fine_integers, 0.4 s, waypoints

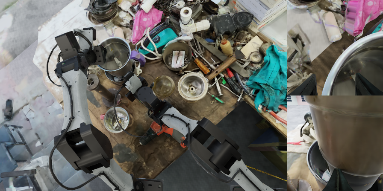R 441 294 149, 65 74 -16, 75 -66 0, 0. L 528 382 239, 64 -6 -77, 1 -100 8, 45. Camera 165 67 937, 25 17 -95, 5 -99 -17
44097,29409,14859,-18735,-8460,-15920,0,52795,38209,23859,28829,509,10411,4451

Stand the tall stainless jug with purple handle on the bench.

44059,28832,12514,-19085,-8405,-15819,0,53144,37887,23143,28931,792,10378,4524
